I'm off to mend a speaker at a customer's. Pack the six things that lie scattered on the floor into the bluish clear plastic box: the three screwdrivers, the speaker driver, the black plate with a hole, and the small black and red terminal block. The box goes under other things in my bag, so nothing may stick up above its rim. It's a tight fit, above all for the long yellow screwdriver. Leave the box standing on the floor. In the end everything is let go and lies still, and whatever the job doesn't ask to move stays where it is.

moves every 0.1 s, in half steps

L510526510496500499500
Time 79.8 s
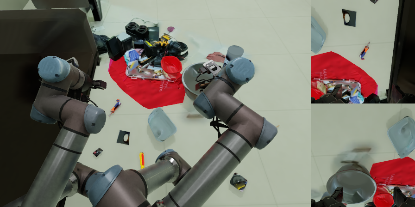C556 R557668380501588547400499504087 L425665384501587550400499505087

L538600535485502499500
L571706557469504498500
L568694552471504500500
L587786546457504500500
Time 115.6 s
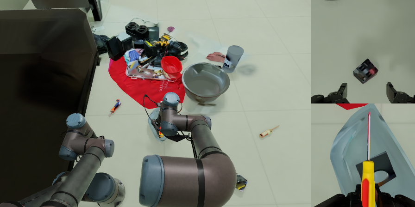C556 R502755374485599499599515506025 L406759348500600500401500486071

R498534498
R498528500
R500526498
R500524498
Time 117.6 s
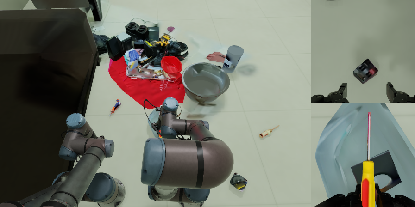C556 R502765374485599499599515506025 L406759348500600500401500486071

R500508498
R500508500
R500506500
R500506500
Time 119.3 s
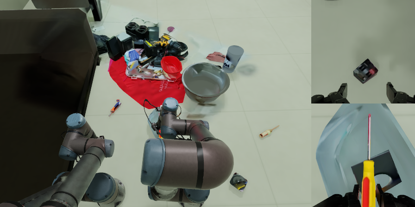C556 R501764374485599499599515506032 L406759348500600500401500486071

R500458500
R500456502
R500456502
R500452502
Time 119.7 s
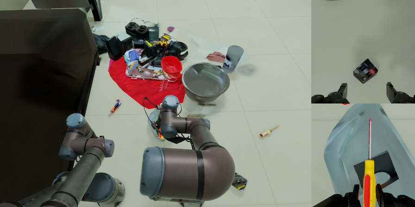C556 R501759374485599499599515506032 L406759348500600500401500486071

R500450502
R500456500
R500456500500500500522
R500458500500500500522
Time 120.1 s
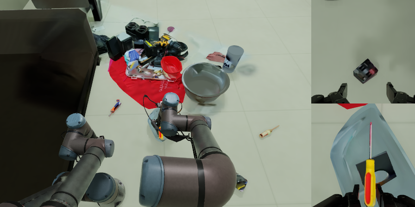C556 R501754374485599499599515506032 L406759348500600500401500486071

R500466502500500500522
R500476502500500500522
R500486502500500500510
R500492502
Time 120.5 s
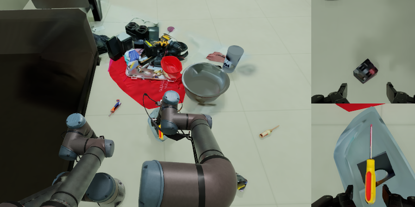C556 R501751374485599499599515506054 L406759348500600500401500486071

R500494500
R500496500
R500496500
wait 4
R508498509500502500500
R532496528500510500500
R571496557502520498500
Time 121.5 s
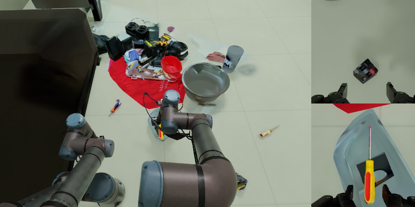C556 R503750375485599499599515505054 L406759348500600500401500486071

R622496588499532496500
R678496615499544494500
R739496631498556492500
R703498604499546494500
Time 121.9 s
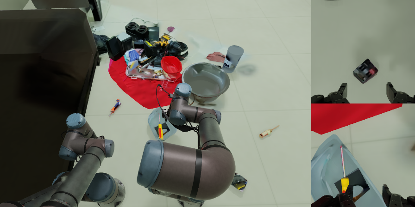C556 R517749386486599501599514492054 L406759348500600500401500486071

R748500599498554492500
R795504585498560492500
R745506563498550492500
R797510546498558492500
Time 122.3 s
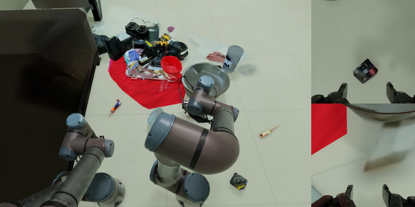C556 R548749398490599503595510469054 L406759348500600500401500486071

R723510524497542495500
R778514505497552495500
R713512496497540495500
R772516472497550495500
